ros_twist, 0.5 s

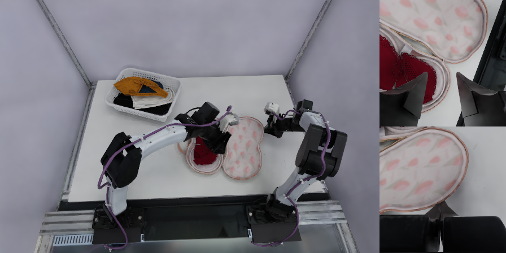R 353 -336 76, 42 66 -62, 85 -53 0, 0. L 246 -114 133, 3 -71 -71, -90 -33 28, 47. Camera -163 19 953, 53 -1 -85, -3 -100 -1

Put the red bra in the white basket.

right_twist: {linear: {x: -0.011, y: -0.099, z: 0.023}, angular: {x: 0.00, y: 0.00, z: 0.00}}
right_gripper: {position: 0.040}
left_twist: {linear: {x: 0.012, y: 0.040, z: -0.029}, angular: {x: 0.24, y: 0.27, z: 0.39}}
left_gripper: {position: 0.048}
